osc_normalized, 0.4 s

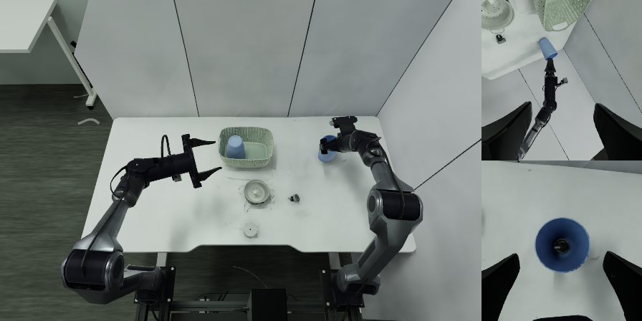R 470 -317 137, 49 7 -87, 16 -99 0, 99. L 324 107 297, 44 -84 -32, 82 23 52, 72. Camera -84 10 1015, 48 2 -88, 2 -100 -1

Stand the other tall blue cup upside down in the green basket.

[0.047, 0.006, -0.081, 0.000, 0.000, 0.000, -1.00, 0.000, 0.000, 0.000, 0.000, 0.000, 0.000, -0.45]
